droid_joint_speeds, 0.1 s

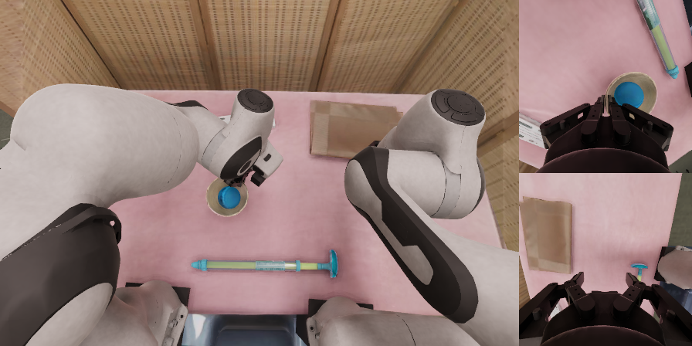R joints 3 -35 -5 -164 -4 129 42, 327 -260 224, 0 0 -100, -100 -8 0, 85. L joints -31 5 2 -147 2 141 47, 354 54 98, -15 12 -98, -82 54 19, 7. Camera 81 -10 878, 36 1 -93, 8 -100 2

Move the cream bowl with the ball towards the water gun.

[0.00, 0.00, 0.00, 0.00, 0.00, 0.00, 0.00, 0.00, -0.08, 0.27, -0.07, 0.18, -0.01, 0.11, -0.14, 1.00]
